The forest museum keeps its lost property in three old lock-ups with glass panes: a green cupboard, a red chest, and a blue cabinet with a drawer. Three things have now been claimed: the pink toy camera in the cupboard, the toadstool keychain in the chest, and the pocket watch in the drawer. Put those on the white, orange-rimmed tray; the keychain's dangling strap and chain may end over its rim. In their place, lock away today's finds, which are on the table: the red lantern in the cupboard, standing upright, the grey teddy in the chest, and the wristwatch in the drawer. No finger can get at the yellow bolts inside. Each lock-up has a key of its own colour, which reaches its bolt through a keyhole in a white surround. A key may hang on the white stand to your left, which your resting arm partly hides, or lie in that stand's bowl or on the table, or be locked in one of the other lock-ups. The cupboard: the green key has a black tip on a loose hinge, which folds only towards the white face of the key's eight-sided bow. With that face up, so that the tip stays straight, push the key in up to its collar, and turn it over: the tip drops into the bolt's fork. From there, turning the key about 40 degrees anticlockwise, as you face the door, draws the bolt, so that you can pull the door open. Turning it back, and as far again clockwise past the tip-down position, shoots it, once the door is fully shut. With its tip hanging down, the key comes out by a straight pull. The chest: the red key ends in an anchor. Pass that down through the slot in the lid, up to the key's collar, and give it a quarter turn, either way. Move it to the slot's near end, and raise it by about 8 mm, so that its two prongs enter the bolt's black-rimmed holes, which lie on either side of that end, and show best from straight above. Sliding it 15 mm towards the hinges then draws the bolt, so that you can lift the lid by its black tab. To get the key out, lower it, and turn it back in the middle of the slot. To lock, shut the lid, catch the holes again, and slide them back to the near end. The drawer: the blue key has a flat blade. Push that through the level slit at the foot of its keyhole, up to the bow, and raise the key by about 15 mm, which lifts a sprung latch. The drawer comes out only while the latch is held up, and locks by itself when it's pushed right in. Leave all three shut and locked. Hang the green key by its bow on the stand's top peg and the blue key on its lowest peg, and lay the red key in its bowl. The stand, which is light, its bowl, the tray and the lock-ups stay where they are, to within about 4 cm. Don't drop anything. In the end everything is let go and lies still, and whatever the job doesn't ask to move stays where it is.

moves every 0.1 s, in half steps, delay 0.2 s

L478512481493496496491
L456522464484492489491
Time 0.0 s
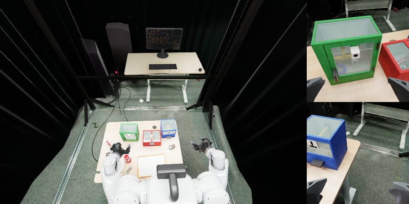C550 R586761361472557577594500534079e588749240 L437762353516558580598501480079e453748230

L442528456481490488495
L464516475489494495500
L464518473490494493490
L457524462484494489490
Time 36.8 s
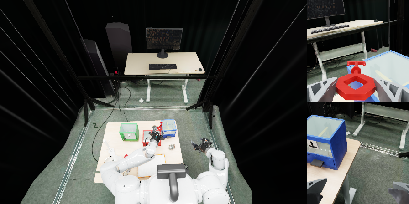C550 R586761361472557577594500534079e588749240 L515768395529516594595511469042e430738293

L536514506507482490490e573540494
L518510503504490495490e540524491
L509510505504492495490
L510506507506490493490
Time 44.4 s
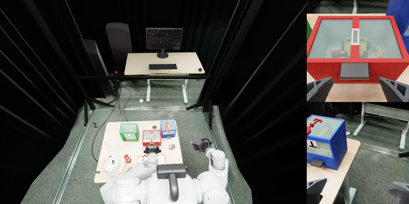C550 R586761361472557577594500534079e588749240 L494791360497566575600500504056e430747267

hold
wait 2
L501510511
L500520521
L498520522
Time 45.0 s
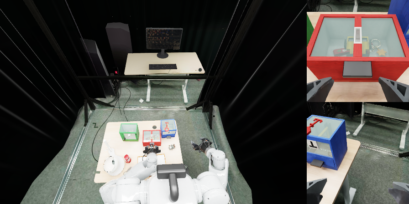C550 R586761361472557577594500534079e588749240 L493792360497567574600499505056e430747267

L497514518
L500512515
L498510514
L499508512
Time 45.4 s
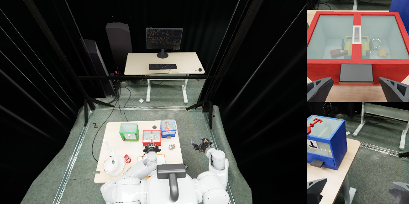C550 R586761361472557577594500534079e588749240 L493795363497567574600500505056e431747269

L499508510
L499508510
L499508510
L499506510
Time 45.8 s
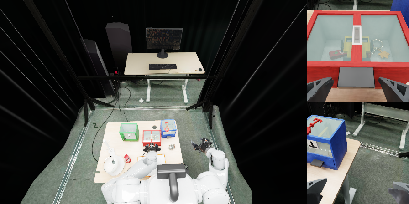C550 R586761361472557577594500534079e588749240 L493796365497567574600500505056e432747270

L500504506
L499502502499500502460
L499500502499500502460
L499500502500500500460
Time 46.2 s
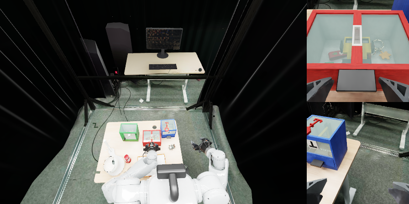C550 R586761361472557577594500534079e588749240 L493798366497567574600500505050e432748270

L499500502500500500460
L499500502500500500460
hold
hold
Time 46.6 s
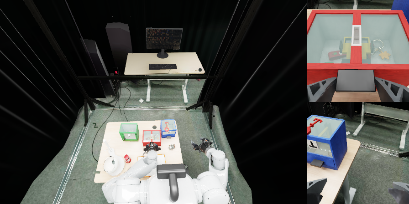C550 R586761361472557577594500534079e588749240 L493798366497567574600500505044e432748270

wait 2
L499486502502500501490
L499470504504500501490
L499452510508500500490
L498442514511500499490
L498436520513500499490
L499432527512500501490
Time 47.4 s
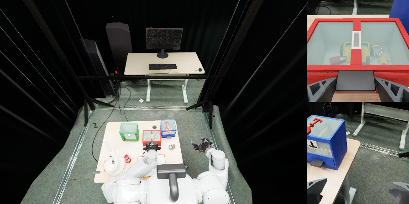C550 R586761361472557577594500534079e588749240 L493791367497565576600500504044e432747271

L499434533512500501490e509504505
L498434537513498499490e513506506
L497442539513498498490
L496442543513500499490
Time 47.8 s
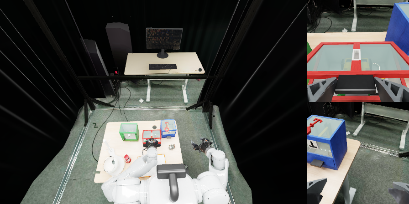C550 R586761361472557577594500534079e588749240 L493780371496560580600501504044e432747273

L496446549513500499490
L497450553513498499490
L497458555512498501490
L497464555512500501490
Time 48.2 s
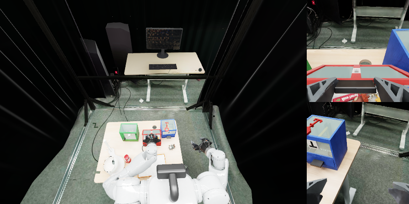C550 R586761361472557577594500534079e588749240 L492770380497554584600500504044e433747276

L496472557510500501490e519502522
L495476559510500501490e521504523
L495484559509498498490
L495490561508498500490
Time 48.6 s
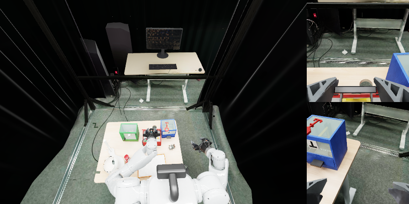C550 R586761361472557577594500534079e588749240 L492763391496546589600500504044e436747282

L495498559508500500490
L496502551508500502490
L496506534
L498510529502500501490
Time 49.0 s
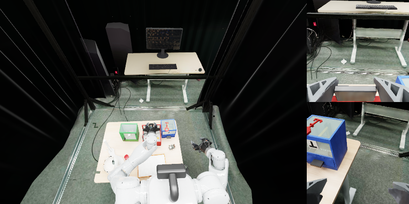C550 R586761361472557577594500534079e588749240 L491760403496540592600499504044e438746288

L499510527504500501490
L498510522
L498510514
L499510512500500500490e511506499
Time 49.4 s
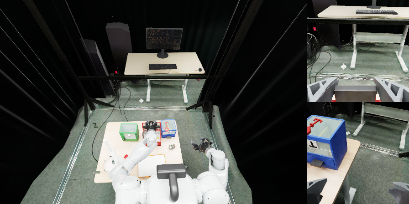C550 R586761361472557577594500534079e588749240 L491760410496537593600499504044e440745291

L499512510e511506499
L498512508500498500490
L498512508
L500512508499500502490
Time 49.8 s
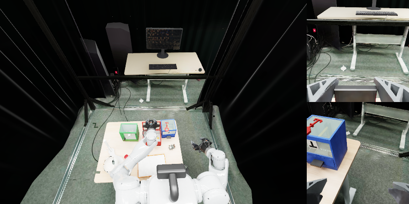C550 R586761361472557577594500534079e588749240 L491760413496535593600499504044e441746292

L500512508
L499510504
L500510500499500502515
L498510499500500500515
